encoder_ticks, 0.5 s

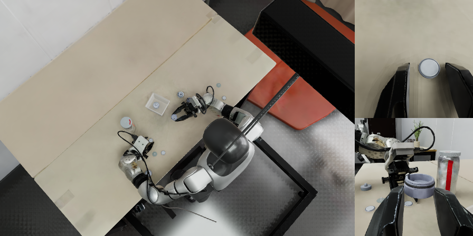R joints -21 -21 22 19 37 -21 64, 264 2 95, 19 96 19, 98 -19 -1, 26. L joints -27 56 -24 26 -25 -8 -72, 277 152 9, 16 -81 -57, -98 -19 0, 32. Camera -24 255 1392, 21 -19 -96, -67 -74 0
1808,1805,2300,2262,2465,1804,2777,26,1738,2681,1772,2340,1760,1961,1225,32

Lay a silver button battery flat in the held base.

1808,1805,2300,2262,2465,1804,2777,0,1734,2674,1765,2352,1765,1961,1221,0
